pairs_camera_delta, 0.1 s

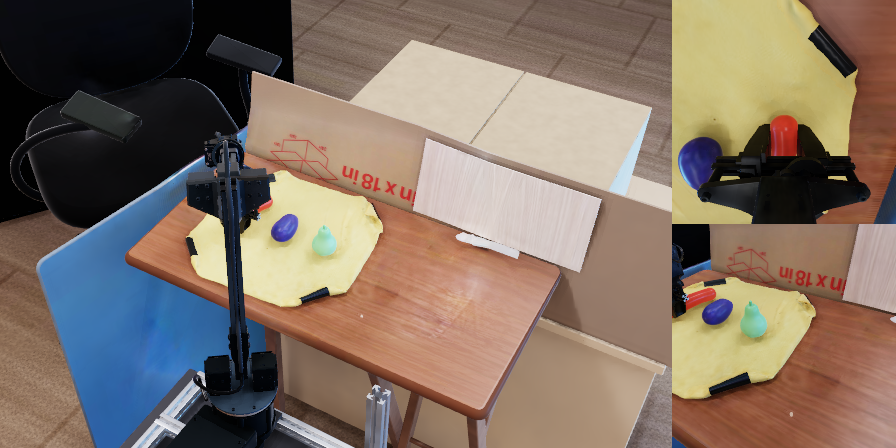R -172 -4 1449, 0 75 66, -87 -32 37, 24. Camera 987, 0 -75 -67

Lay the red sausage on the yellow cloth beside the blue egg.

position x=-3 y=+2 z=+1 rotation rx=+0.1 ry=+0.0 rz=+0.7 grip=+18
